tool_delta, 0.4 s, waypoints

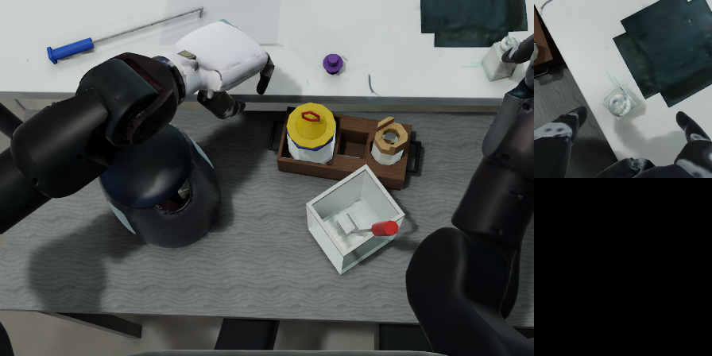R 262 751 433, -29 93 21, 51 -3 86, 79, tips -1 85 171, -5 179 178, -10 98 117, -31 99 119, -48 100 120. L -82 748 353, 2 100 -5, 72 2 69, 24, tips -7 113 157, -7 163 167, 8 110 110, 33 113 109, 41 115 111. Camera 849, -8 95 31, 100 8 0

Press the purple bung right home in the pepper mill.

R500500500500500500505t500500500i500500500 L493603532498503498506t500501500i500500500m500500500
